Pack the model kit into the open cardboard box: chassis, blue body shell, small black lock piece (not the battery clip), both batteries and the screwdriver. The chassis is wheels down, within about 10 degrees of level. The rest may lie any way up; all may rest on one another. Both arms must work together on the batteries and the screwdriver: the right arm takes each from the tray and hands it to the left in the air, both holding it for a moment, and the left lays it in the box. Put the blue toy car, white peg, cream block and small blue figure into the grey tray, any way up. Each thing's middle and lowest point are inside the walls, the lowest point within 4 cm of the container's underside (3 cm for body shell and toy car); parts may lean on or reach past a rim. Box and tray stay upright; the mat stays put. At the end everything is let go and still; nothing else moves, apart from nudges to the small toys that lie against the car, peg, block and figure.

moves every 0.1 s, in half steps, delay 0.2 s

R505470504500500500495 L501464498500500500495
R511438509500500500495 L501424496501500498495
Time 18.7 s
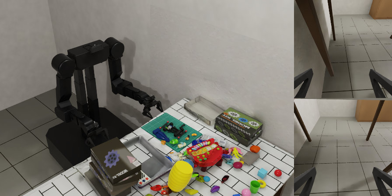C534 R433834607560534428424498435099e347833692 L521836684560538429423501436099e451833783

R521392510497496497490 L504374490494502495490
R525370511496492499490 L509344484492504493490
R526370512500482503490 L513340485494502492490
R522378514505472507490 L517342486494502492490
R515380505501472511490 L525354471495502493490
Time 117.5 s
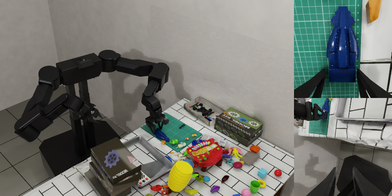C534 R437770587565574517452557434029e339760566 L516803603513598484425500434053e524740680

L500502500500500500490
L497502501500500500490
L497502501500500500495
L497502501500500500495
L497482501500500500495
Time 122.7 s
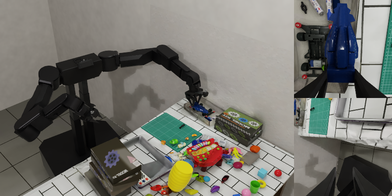C534 R437770587565574517452557434029e338760566 L578789651513598483426498433043e527729722

L519530525503494502500
L514538519
L514540519
L511532512
L509528511
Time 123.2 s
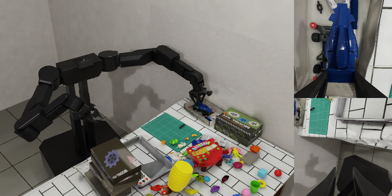C534 R437770587565574517452557434029e338760566 L584792655514598483428498431043e527730722

L509528511
L507530512
L507530512
L505524511
L506518509
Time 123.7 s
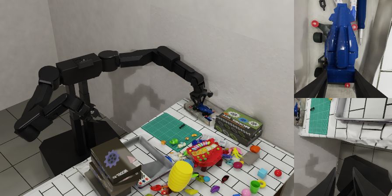C534 R437770587565574517452557434029e338760566 L585796657514598483428498430043e527731722

L506514506
L504514505503498499514
L501514506503498499512
L501516506502498501508
L501512503
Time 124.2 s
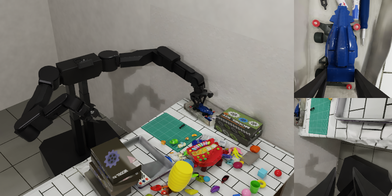C534 R437770587565574517452557434029e338760566 L586797658514598483429498430050e527731722

L501506503
hold
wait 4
L501468498
L499438497
L497432486497484498500
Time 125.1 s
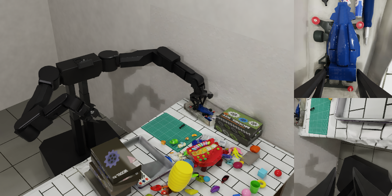C534 R437770587565574517452557434029e338760566 L586799659513598485429499429054e527732721

L491440477494470498500
L470462463494472501500
L463466451492472502500
L458464443492476502500
L461466447493474500500
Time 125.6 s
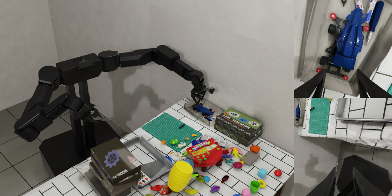C534 R437770587565574517452557434029e338760566 L585791659515598490450498413054e527729721

L462468448493472500500
L462468448492474502500
L462468448492474502500
L466468451493472500500
L466472451493472500500
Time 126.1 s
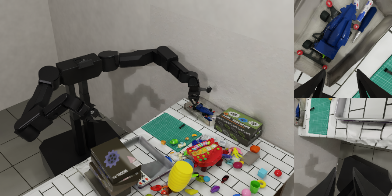C534 R437770587565574517452557434029e338760566 L577788651515599492481495402054e527728715

L466476451493474500500
L477484463494488501500
L482494469494490501500
L484504480496482502500
L482510476496484502500
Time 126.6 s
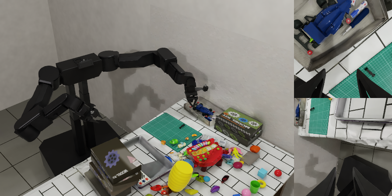C534 R437770587565574517452557434029e338760566 L571784643516598492505491401054e527727707

L488506478497490501500
L496506485496490502500e500502486
L501508491496486502500
L506504494498486499500
L503508492497488501500
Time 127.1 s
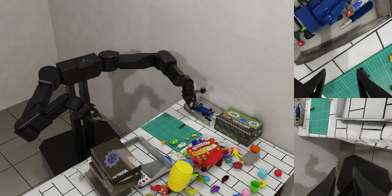C534 R437770587565574517452557434029e338760566 L568787640515599492517490402054e527729704

L500508493499492502500
L498500492
L500496493
L500494493
L499494494
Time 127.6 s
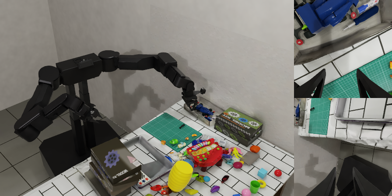C534 R437770587565574517452557434029e338760566 L568789640516599494525490404054e528732702

L499494494
L499496494
L501496496
hold
hold
B506499497
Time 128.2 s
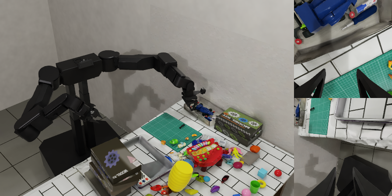C534 R437770587565574517452557434029e338760566 L568788639516599494525490404054e528732701

B511498495
B515497494
B519496494
B520496493
B520496493
B520496492
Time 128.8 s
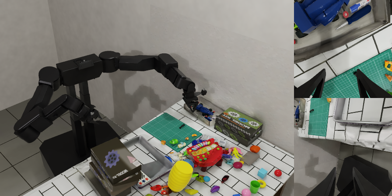C534 R437770584565574516451557434029e339760563 L569788635516599494525490404054e529732697

B520496492
B520496492
B520496493
B520496493
B520496493
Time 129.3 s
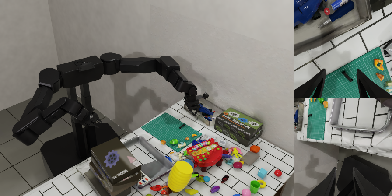C534 R437770577566574515450557435029e338760559 L571788626515599493523490403054e531732689

B520496493
B520496493
B520496493
B520496493
B520496493
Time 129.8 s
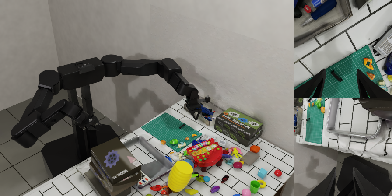C534 R438770571566574514449557436029e338760554 L572788618515599493521490403054e533732681

B520496492
B520496492
B520496493
B520496493
B520496493
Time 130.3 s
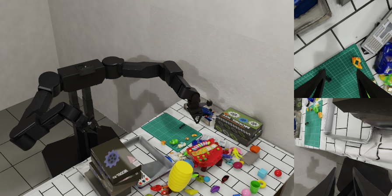C534 R438770564566574513448557437029e338760549 L572788608515599493519490402054e536732672

B520496493
B520496493
B520496493
B520496492
B520496492
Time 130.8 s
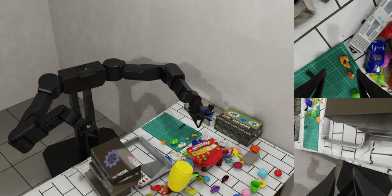C534 R438770558566574512447557438029e338760544 L573788599515599492518490402054e537732664

B520496492
B520496493
B520496493
B520496493
B520496493
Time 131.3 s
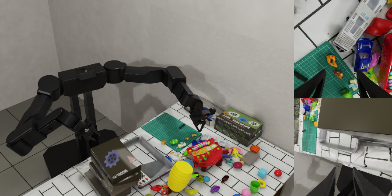C534 R437770552566574510446557439029e337760540 L574788590515599492516490402054e539732656

B520496493
B520496493
B520496493
B515496495
B510497497
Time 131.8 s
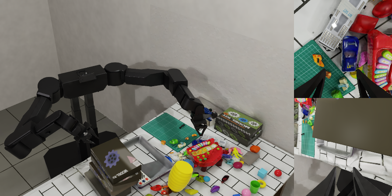C534 R437770545567574509445557440029e337760535 L574788582515599492514490402054e541732648

B506498498
hold
hold
hold
hold
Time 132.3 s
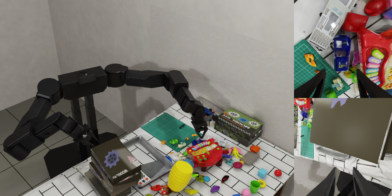C534 R437770541567574509444557440029e337760532 L574788577515599492513490401054e541732643

L503524499500504500500
L506548496498506499500
L503570499501506503500
L502576501503504504500
L505552498
L502534496
L497522492
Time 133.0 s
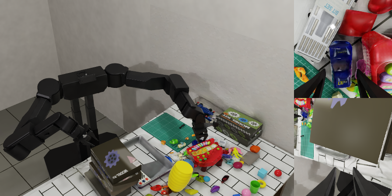C534 R437770541567574509444557440029e337760532 L576798576516598491509489401054e542738643

L493520492
L492516494
L492510494
L493506492499502502495
L492506494499502502495
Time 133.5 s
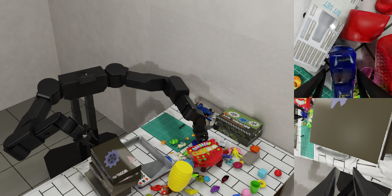C534 R437770541567574509444557440029e337760532 L577803576516598491510489401054e542742643

L492506494499502502490
L493506496499502502490
L496502496499500502490
L496500498500500500490
L498500499500500500490
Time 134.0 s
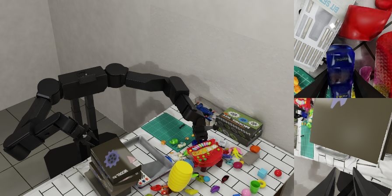C534 R437770541567574509444557440029e337760532 L577804575515598490509489401039e542742642

L500500500500500500490
L500500500500500500495
L500500500500500500495
L500480500500500500495
L500462500500500500505
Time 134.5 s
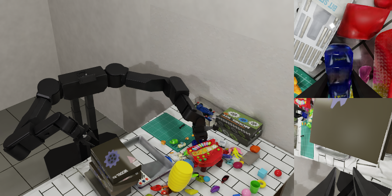C534 R437770541567574509444557440029e337760532 L576804575515598490509489401034e542742642

L504438500
L509420500
L509442500
L506476501
L504496504
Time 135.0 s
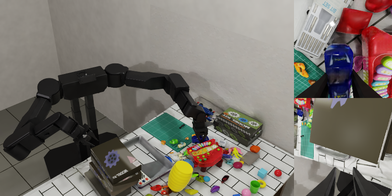C534 R437770541567574509444557440029e337760532 L575795574513599490510488401034e542736642

L504496504
L504496504
L504496506
hold
L502496501
L504496502
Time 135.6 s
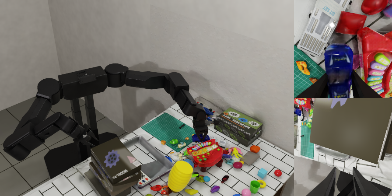C534 R437770541567574509444557440029e337760532 L576793574514599490509489401034e541735642

L504496502
L504496502
L504494502
L504496502
hold
hold
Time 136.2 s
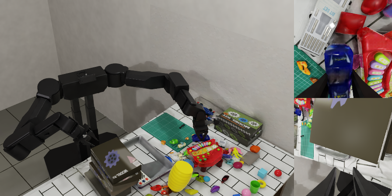C534 R437770541567574509444557440029e337760532 L576793574514598490509489401034e541734642

hold
L473490496500512500500
L449478490500522500500
L427478481500530500500
L419486478500532500500
L424498482500530500500
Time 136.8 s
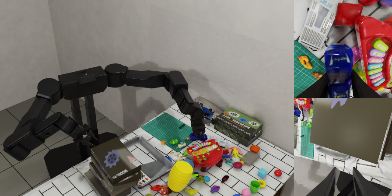C534 R437770541567574509444557440029e337760532 L570791574513599489501489401034e542733644

L427498486500528500500
L424498487500528500500
L426498483499528502500
L423498484499530502500
L421498483499530502500
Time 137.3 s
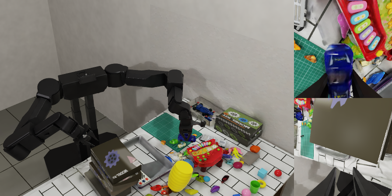C534 R437770541567574509444557440029e337760532 L554790571511598487478489403034e542732645

L422498481500528500500
L422500481500530500500
L413500477499532502500
L415500478499530502500
L415498478499532502500
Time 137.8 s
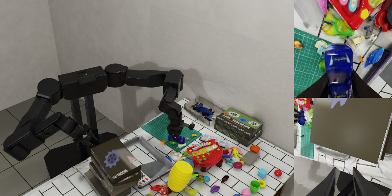C534 R437770541567574509444557440029e337760532 L539789569508598484458489410034e542732644

L414500479502532501500
L418498481502530501500
L414500479500530500500
L415500482499530502500
L417500483501530503500
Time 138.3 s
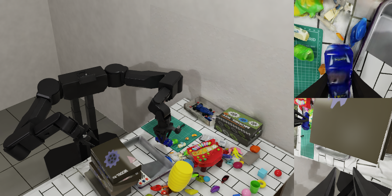C534 R437770541567574509444557440029e337760532 L523789565505598483440489420034e540731639

L417500483502530501500
L414500484500532500500
L419500484500530500500e485506459
L419502487502530501500
L416506485501530503500
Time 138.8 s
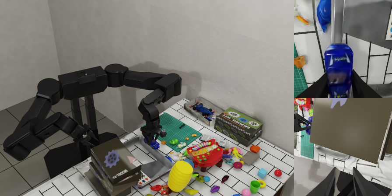C534 R437770541567574509444557440029e337760532 L505789561501598482423489438034e537730630

L417506488501528503500
L423522488501530503500
L432536493501528503500
L443544498504524502500
L454538502505518503500
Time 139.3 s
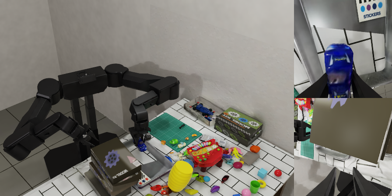C534 R437770541567574509444557440029e337760532 L491789557497598481411489455034e534730622

L470534501504514502500
L479536501502510501500
L485538504504508500500
L485534504504508502500
L486528502504506502500
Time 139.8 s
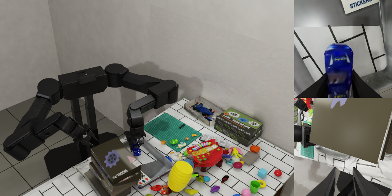C534 R437770541567574509444557440029e337760532 L484796556495598482406489467034e532734618

L487528503504506502500
L488528501504506502500
L488528501
L490522502
L491518500
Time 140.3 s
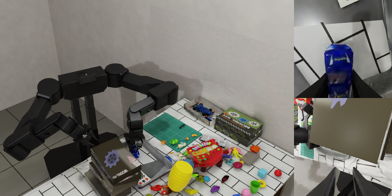C534 R437770541567574509444557440029e337760532 L482800557494598483405489472034e532736618

L492512498
L492512498502502501518
L492512498502502501518
L493512501502500501513
L494510499
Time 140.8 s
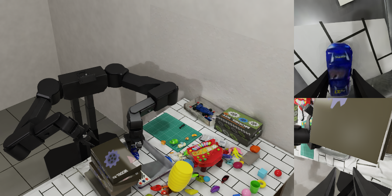C534 R437770541567574509444557440029e337760532 L482801557493598483405489472045e532737618

L496506500
hold
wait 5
L500464500500502500500
L500430500500504500500
L531414500492520498500
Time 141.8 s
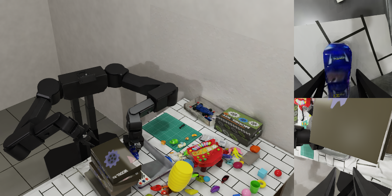C534 R437770541567574509444557440029e337760532 L481802557493599485405489473051e532737618

L559420507488534496500
L595458525492526494500
L594484526496522496500
L575492519496516498500
L575488515495516497495
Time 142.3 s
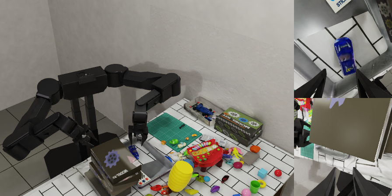C534 R436770541567574508444557441029e336760533 L487789558489598483401488496051e536728627

L581486517493522496495
L579488517493514496494
L582488518496512496500
L578488518496522496500
L578488514495516497500
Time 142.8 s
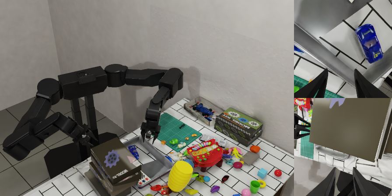C534 R436770541567574508444557441029e336760533 L503789563485597483403489521045e541728643

L583488517495514497500
L584490519493520496500
L579492517495514497500
L582492518495512497500e501488525
L582490520495522497500e500488518
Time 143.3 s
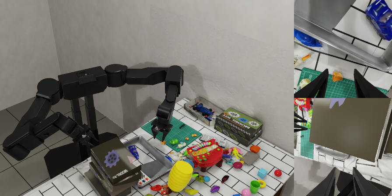C534 R436770541567574508444557441029e336760533 L518788567482597482411492545044e542729651

L580488519496516496500
L586486516493512496500
L584488519493520496500
L580490515495512497500
L574492512495510497500
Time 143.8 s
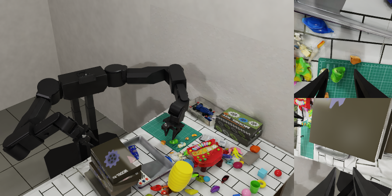C534 R436770541567574508444557441029e336760533 L531788572479596484423494563044e542728654

L564496514495516497500
L558498509496512498500
L546496502496510498500
L526494497
L515504496497502501500
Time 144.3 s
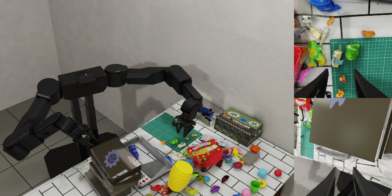C534 R436770541567574508444557441029e336760533 L549788577478596484435498576044e542729652

L506514496497506501500
L506518496
L504512496497504501500
L506506496
L505506494497504501500
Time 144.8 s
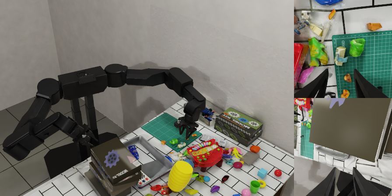C534 R436770541567574508444557441029e336760533 L552791577477596485438498579044e542732649

L504510497
L503506495498502499500
hold
L500494496
L500494496
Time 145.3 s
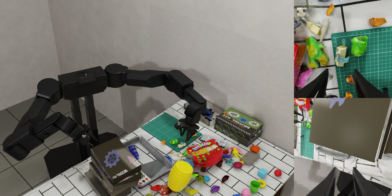C534 R436770541567574508444557441029e336760533 L553794577477596485441498581044e543735648

L500494496
L501496498
hold
hold
hold
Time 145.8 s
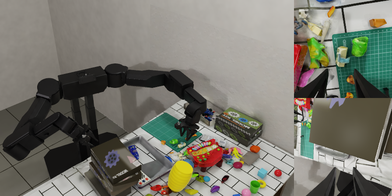C534 R436770541567574508444557441029e336760533 L553794576477596484441499581044e543735648

hold
L499516502495494506500
L498530504490486511500
L492550507491486513500
L492552512493488510500
L486536502496494507500
L485522499
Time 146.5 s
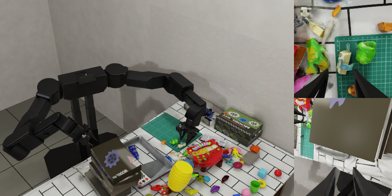C534 R436770541567574508444557441029e336760533 L552800575473593476434500575044e543741651

L488510496
L491510500
L490510502
L491504500
L491502500500504500495
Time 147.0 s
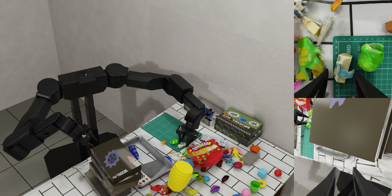C534 R436770541567574508444557441029e336760533 L552805575472593475432499574044e544744652

L491500500500504500495
L492502498500502500490
L491502500500502500490
L493502501500502500490
L497500501500502500490
